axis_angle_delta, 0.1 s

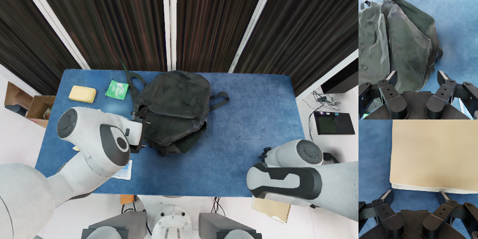R 305 -355 10, 0 0 -100, -94 34 0, 85. L 399 115 137, 21 -38 -90, -95 14 -28, 76. Camera 189 -3 834, 36 -1 -93, 3 -100 2

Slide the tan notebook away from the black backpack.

right position: 0.0 -0.1 0.5; rotation: 0.49 0.87 -0.06 0.1
left position: 0.1 -0.1 -0.4; rotation: 0.65 -0.26 0.71 0.1; gripper: 7.6
